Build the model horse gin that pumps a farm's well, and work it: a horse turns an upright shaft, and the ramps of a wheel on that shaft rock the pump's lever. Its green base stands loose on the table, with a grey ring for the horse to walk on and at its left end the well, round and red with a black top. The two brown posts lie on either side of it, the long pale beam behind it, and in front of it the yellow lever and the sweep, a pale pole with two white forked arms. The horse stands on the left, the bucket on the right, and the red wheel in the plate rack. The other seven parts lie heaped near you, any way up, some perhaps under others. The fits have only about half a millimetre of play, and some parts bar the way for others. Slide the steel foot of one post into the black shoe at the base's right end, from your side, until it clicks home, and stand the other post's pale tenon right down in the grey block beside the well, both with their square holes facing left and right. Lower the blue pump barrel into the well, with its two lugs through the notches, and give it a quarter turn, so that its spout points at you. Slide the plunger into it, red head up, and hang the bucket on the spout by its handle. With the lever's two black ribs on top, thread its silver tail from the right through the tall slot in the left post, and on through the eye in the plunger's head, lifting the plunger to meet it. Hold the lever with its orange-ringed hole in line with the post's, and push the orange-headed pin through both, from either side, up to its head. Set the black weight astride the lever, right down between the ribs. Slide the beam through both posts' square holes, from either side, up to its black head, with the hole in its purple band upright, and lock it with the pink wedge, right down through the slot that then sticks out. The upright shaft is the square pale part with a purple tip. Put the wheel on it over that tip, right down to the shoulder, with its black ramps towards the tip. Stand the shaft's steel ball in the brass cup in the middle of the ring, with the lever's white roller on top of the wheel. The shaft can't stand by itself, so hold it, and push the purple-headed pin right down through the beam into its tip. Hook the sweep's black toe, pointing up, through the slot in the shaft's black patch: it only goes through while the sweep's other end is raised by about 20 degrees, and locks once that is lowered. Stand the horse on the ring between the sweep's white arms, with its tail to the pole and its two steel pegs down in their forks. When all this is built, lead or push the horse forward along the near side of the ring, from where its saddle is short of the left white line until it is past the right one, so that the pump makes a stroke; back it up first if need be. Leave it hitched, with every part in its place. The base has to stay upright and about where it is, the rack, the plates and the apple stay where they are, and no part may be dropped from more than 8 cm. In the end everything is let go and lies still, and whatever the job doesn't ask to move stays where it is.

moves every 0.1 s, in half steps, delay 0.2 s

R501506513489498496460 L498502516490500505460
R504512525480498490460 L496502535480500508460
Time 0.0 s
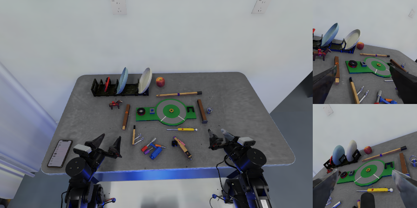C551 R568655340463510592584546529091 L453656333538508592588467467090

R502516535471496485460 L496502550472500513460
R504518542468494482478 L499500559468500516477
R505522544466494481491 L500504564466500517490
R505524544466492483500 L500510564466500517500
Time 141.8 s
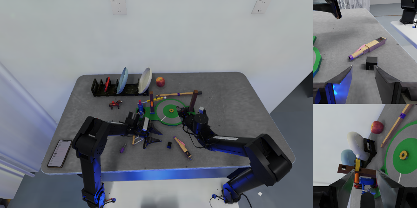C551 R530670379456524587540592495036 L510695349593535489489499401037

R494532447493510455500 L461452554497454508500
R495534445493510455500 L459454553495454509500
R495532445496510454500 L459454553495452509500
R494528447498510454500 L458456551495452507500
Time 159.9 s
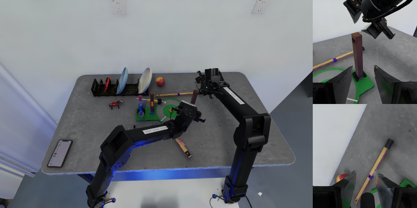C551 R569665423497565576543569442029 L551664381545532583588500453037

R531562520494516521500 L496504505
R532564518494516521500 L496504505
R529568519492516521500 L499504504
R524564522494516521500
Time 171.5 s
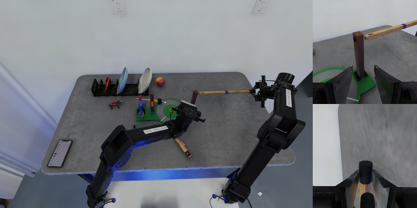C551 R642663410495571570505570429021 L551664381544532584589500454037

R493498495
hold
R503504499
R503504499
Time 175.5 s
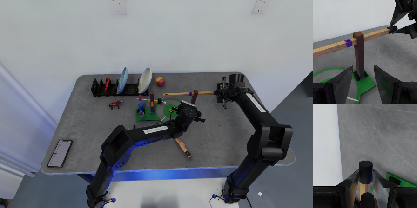C551 R589664407494572570505570429022 L551664382544532584589500454037

R483500500
R485500499
R485500499
R485500499
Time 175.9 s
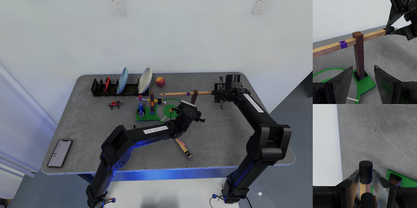C551 R585664407493571570505570429022 L551664382544532584589500454037

R490502498
R496502499
hold
hold
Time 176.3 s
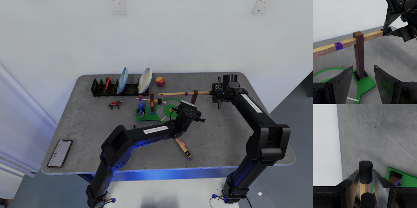C551 R582664407493571570505570429022 L551664382544532584589500454037

hold
R500500500500500500514 L472502490497498501500
R500500500500500500512 L443504481493498502500
R501486485500500500510 L427500479489496502500
R502472471 L427500477489496502500
R503466463 L432508475488496504500
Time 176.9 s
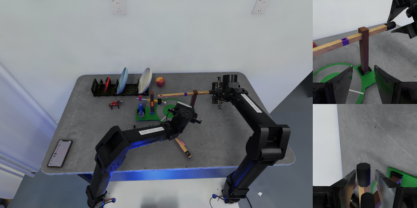C551 R582663407494571570505570429032 L542665379541536584590499456037

R497480469501492492500 L433510473488498504500
R488492474501484485500 L431508474488498504500
R484494479502482482500 L432506477488498504500
R483496487506480479500 L432508477488496504500
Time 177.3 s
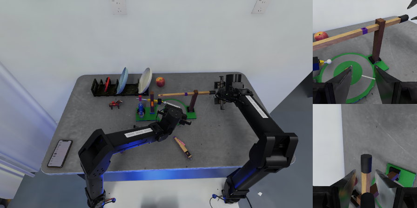C551 R581658401493570571510571431033 L528665375538543582591499458037

R486500493508478477500 L429510474488496504500
R484502496508478477500 L431508472488496504500
R484500498509480476500 L431508474488498504500
R481500499509480476500 L431508474488498504500
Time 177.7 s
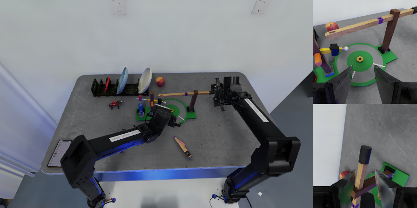C551 R578658399492568573527572436033 L514666371534549580592498462037

R484500498509480476500 L432508475488498504500
R485500499509480476500 L431508472488498504500
R484500498511478476500 L429510472486498503500
R484500498511480476500 L431510472488496504500
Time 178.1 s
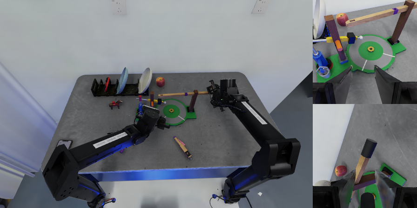C551 R574658398493565575544570444033 L501667367531555577593497464037

R484500498511480476500 L433510473488498504500
R483500500510480474500 L429508472487498506500
R483500500509480476500 L431508472487498506500
R484500498511480476500 L432508471487498506500
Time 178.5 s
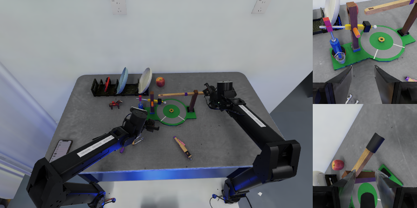C551 R571659397492562578560566454033 L487668362527562574595497468037

R484500498512482474500 L430510470487500506500
R483500500511482476500 L434508471488500504500
R481500499512480474500 L434508471488500504500
R481500499513478471500 L432510471488500504500
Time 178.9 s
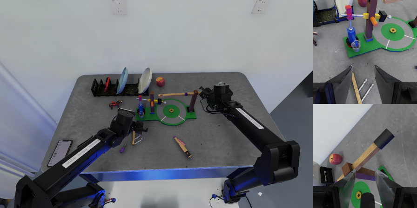C551 R567660396491559580573558465033 L473668358523567570596497472037

R485500499511482476500 L450508475490500505500
R483500500512482474500 L480506484495502502500
R479502499514478469500 L499502491
R474502497516474463500 L502498494
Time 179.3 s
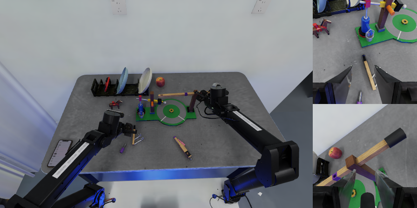C551 R564661396491555583585548478033 L463670355520572567597498474037

R475500497516476463500 L501498496
R475500499518476462500 L501500496
R475502499518476462500 L501500496
R475502499518476462500
